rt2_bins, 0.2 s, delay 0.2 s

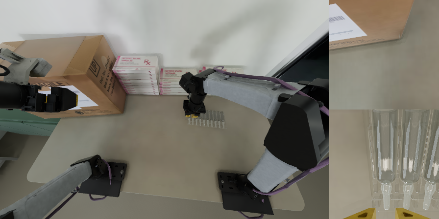R 290 -95 54, -11 1 -99, -6 -100 -1, 14. L 198 357 308, 47 0 -88, 0 -100 0, 94. Camera 51 9 555, 47 7 -88, 8 -100 -4

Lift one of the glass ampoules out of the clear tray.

0 128 128 128 127 129 128 219 128 128 128 128 128 128 0
